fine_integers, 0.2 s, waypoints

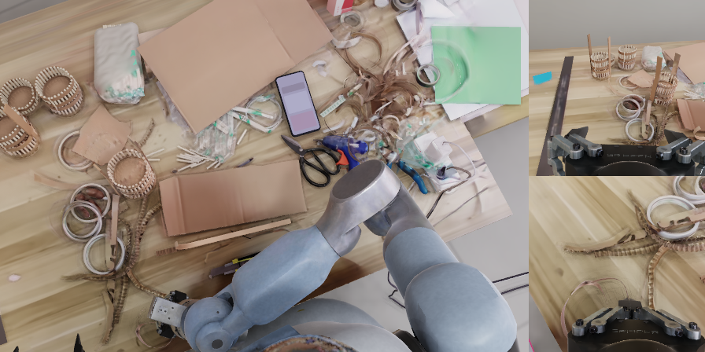R 289 169 17, 36 35 -87, 70 -71 0, 1. L 297 326 261, 77 -23 -59, -28 -96 1, 103. Camera 106 4 1322, 25 -13 -96, -47 -88 0
28926,16944,1677,-26474,-10894,-7101,136,29653,32586,26097,26617,-3755,13453,10340

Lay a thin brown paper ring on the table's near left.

28806,17050,1070,-26461,-10913,-7087,0,29653,32586,26097,26617,-3755,13453,10340
